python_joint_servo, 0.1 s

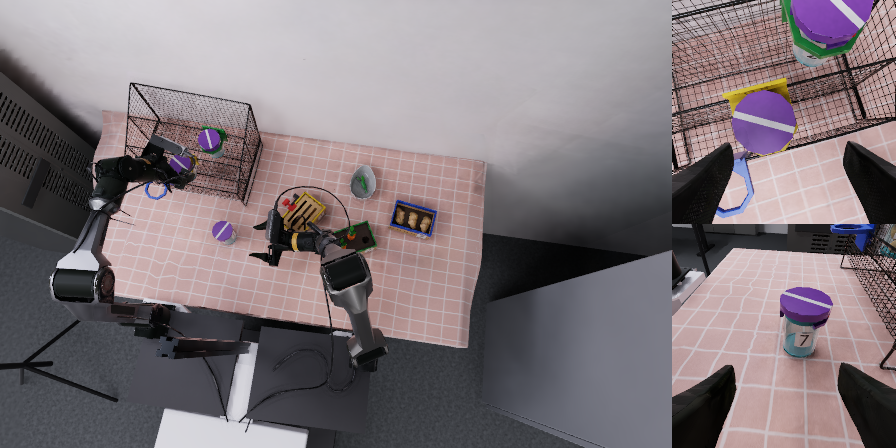R joints 28 117 -50 -75 -57 23, 254 56 80, -3 90 -42, 100 5 5, 76. L joints 5 91 -75 -16 55 29, 389 281 212, 42 -13 -90, -31 -95 0, 84. Camera -6 -209 1212, 29 4 -96, 14 -99 1
right.servo_j([0.494, 2.043, -0.865, -1.314, -0.986, 0.408])
right.gripper.move(0.076)
left.servo_j([0.084, 1.584, -1.317, -0.282, 0.953, 0.499])
left.gripper.move(0.084)

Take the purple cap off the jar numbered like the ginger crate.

right.servo_j([0.541, 2.202, -1.022, -1.260, -1.035, 0.413])
left.servo_j([0.107, 1.536, -1.314, -0.351, 1.045, 0.698])
left.gripper.move(0.085)
